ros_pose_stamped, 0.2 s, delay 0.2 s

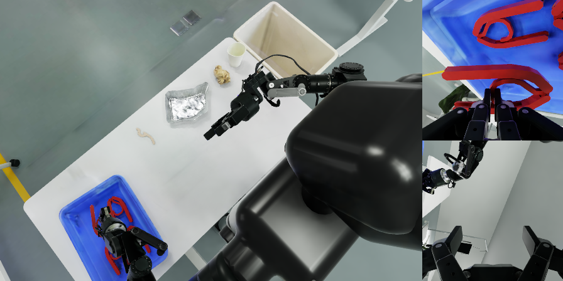R 262 33 426, -2 99 16, -33 -16 93, 86. L 358 472 133, 57 27 -78, -76 53 -37, 7. Camera 112 169 1121, 19 -18 -96, -67 -74 0
right_pose: {position: {x: 0.2625, y: 0.0333, z: 0.4263}, orientation: {x: -0.117, y: 0.638, z: 0.752, w: 0.119}}
right_gripper: {position: 0.0859}
left_pose: {position: {x: 0.3578, y: 0.4720, z: 0.1332}, orientation: {x: -0.484, y: 0.810, z: -0.030, w: 0.331}}
left_gripper: {position: 0.0072}

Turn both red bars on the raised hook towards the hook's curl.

right_pose: {position: {x: 0.2631, y: 0.0294, z: 0.4252}, orientation: {x: -0.116, y: 0.639, z: 0.751, w: 0.121}}
right_gripper: {position: 0.0873}
left_pose: {position: {x: 0.3784, y: 0.5062, z: 0.1016}, orientation: {x: -0.585, y: 0.770, z: 0.024, w: 0.251}}
left_gripper: {position: 0.0000}
